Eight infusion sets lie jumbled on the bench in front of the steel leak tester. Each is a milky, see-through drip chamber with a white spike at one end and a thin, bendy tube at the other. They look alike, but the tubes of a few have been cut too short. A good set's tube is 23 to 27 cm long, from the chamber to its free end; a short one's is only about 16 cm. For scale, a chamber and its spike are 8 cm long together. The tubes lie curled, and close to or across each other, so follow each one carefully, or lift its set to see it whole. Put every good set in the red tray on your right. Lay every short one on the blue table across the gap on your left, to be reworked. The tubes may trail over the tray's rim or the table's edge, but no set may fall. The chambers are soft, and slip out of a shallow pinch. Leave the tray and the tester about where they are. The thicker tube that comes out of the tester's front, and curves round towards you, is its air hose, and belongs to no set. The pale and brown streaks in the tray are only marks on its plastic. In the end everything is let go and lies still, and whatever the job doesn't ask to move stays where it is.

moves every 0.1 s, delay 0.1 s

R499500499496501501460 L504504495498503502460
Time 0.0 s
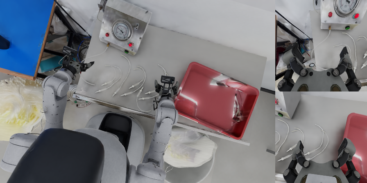C586 R542740289512561578599498487121e519730170 L423731324533559574592498460121e381726208

R499501498492502502460 L509509490496507504460
R497498499484503504460 L520518479492514509460
R496499497477505506460 L527526470489519512460
R495494501476505507460 L532530465487523514460
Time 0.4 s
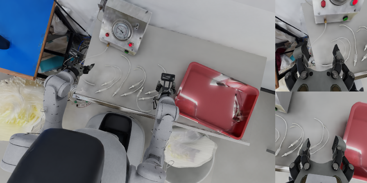C586 R539741286509579561598504481063e531724180 L430739315538571560583503444062e379726212

R502497497473503503463 L533532463486524515469
R516504487466506501479e618377553 L534531463486525515485e488494534
R528503484464510500491e573382556 L534531463486525515495e472485552
R528499488465512501500e537396556 L527528469488522515500
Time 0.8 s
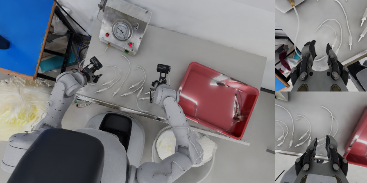C586 R532742286500594535598508481028e563702196 L442751301538587533561503421031e375724221

R522496492465512503500e513408558 L522525474490519514500
R516494495467513503500e497422556 L515517483494513510500e489478545
R511493499471513502500e484435552 L508511490497509506500e495484529
R500499497489519497500 L503505496498504503500
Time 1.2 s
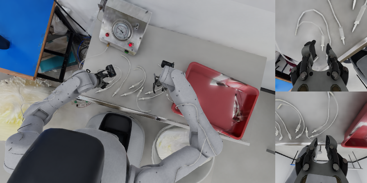C586 R534744280493599490594503465027e570673214 L451760290529595513541500409031e367716241

R494508491503526491500
R487508487502514496500 Le492489512
R495511484503523491500e481418514 Le489486515
R496514480505532487500e479428511 L498500502
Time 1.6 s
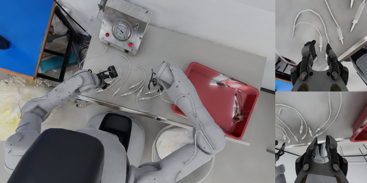C586 R528746279491599488585501448027e567658221 L451761290528595511539499408031e366712246

R494520473506540485500e479443510
R495524466506547482500e479455511 Le490485514
R495528459505552480500e475462515 Le487481517
R496532452503557478500e472471520 L497500502
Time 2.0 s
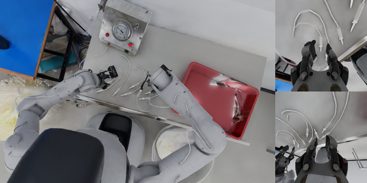C586 R519750278491600500568506427027e562645224 L451760290527596511539500408031e364709249

R500532448501558477500e471480523
R504532444499557476500e471490524
R510526446496547478500e476496521 Le490482515
R511519451495535482500e483502516 Le490480516
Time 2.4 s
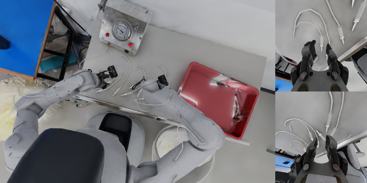C586 R514758271506600507524505403027e557641229 L452761289528595510539499408031e363707251

R506510469496515490500 L497500502
R499503490498501498500
hold
hold
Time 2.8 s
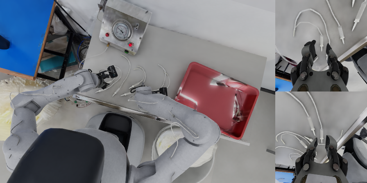C586 R516761263515599502511500401027e554642232 L451761290527596511539500408031e361704254

hold
hold
hold
hold
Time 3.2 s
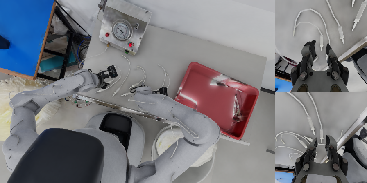C586 R516761263515599502511500401027e554642232 L451761290527596511539500408031e361703254

hold
R500503501 L500503500
R501506501 L500505500
R501505500 L499505500
R501505500 L499506500e496491506
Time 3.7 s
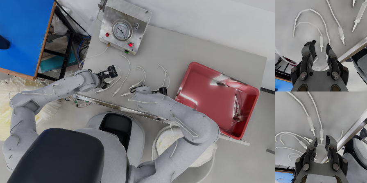C586 R516762263515599501512500401027e554643232 L451761290527595511539500408031e360703255

R500506501 L499508500e496490508
R500505500 L497505502
R500505500 L498505501
R501507501e503510500 L499506501
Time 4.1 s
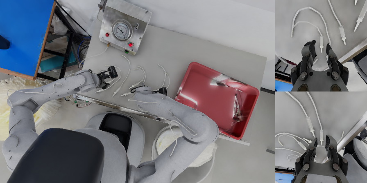C586 R516764263515599501512500401027e554644233 L451764290528595511539500408031e360700256

R501505500e504509499 L499505500
R500505500 L499506500e498494505
R500506501 L500507500e498493505
R501504501 L498505502
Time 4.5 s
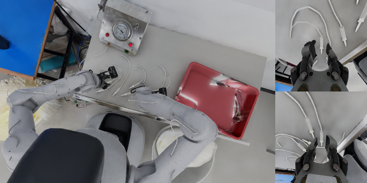C586 R516766263515599501512500401027e554646233 L451766290528595511539499408031e360700257

R500504500 L499505501
R500506501 L499507500
R500507500 L499507499
R500506500 L500507499
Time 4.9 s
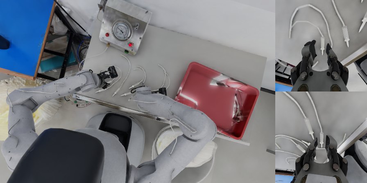C586 R516768263515599501512500401027e554648233 L451768291527595511539500408031e359699257

R500505500 L500506499e499496503
R500505501 L500505499e499496503
R501505501 L499504501
R501504500 L499504501
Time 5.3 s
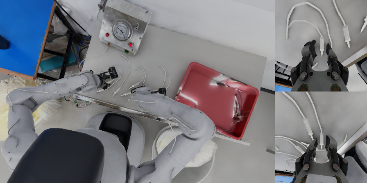C586 R516770263515599501512500401027e553649234 L451770290527596511539499408031e360698258

R500504500 L500505500
R500504501 L500505499
R500505501 L500506499
R500505501 L500506499
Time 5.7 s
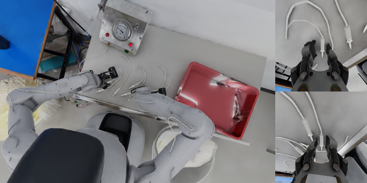C586 R516772263515599501512500401027e553650234 L451771291527595511539500408031e360699258

R500504500 L500505499
R500500500 L500500500
hold
R500498500
R500497499
R500498499
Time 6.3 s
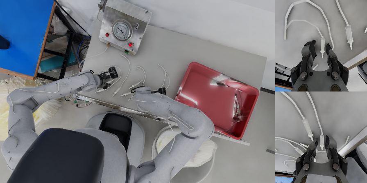C586 R516771263515599502512500401025e553651235 L451772290527596511539500408031e360699258

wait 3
L501501500
L501502500
L500500500
hold
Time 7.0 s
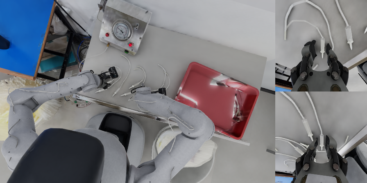C586 R516771263515599502512500401025e553650234 L451772291527596511539500408031e360699258

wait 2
R500500500500500500475 L500501500500500500469
R500501500500500500475 L500501500500500500469
R500501500500500500487 L500501500500500500482
R500501500500500500493 L500501500500500500491
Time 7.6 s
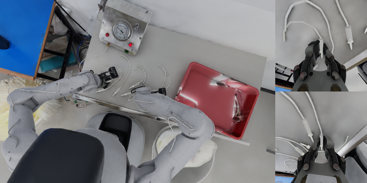C586 R516771263515599502512500401008e553650234 L451772291527596511539500408009e360699258

R500500500500500500493 L500501500500500500491
R500500500500500500493 L500501500500500500491
R501490500 L500492499
R501480500 L500483499
R505456502501495500493 L497460504
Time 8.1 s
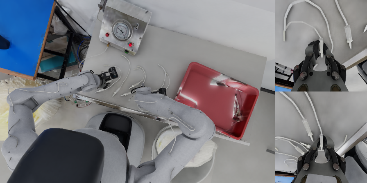C586 R516768263515599501511499401008e555646232 L451769290527596510539499408009e359697259

R511438502501491500493 L492444509
R517430505501485500493 L488437514
R521431505501481500493e525467453 L483439515
R516449505502486500493e519479462 L486456513e486471509
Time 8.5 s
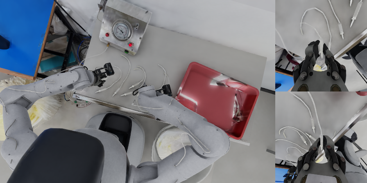C586 R521746262515599502530497405008e560634223 L446750292527596510539498408009e355691261

R510466504503492501493 L491471511e489474508
R505484501501496501493 L495487505
R501495501 L498495502
Re498496500
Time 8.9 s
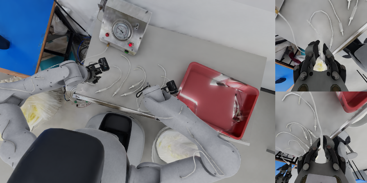C586 R525734263514599506540500408008e564629213 L443740295527595511539500408009e352684263

Re497496501
hold
hold
hold
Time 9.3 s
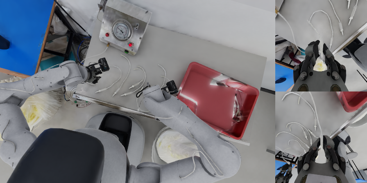C586 R525734263514599506540500408008e564629212 L443740295527596511539500408009e351683263

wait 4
R507493498500501500493 L492498503501498500491
R514487497499503500493 L483496506502497501491
R531475494499507500493 L464493512503494502491
R545465493499510500493e506479460 L449490516505492502491e466472480
